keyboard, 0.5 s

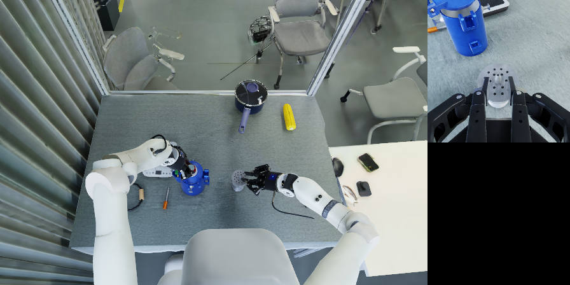R 151 1071 419, -70 61 38, 47 0 88, 29. L -79 1019 433, 36 93 11, -28 -1 96, 32. Camera 1211, 1 88 48, 100 -1 0

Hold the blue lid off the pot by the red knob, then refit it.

R> x1 L> a16 r16 s1 q21 x32
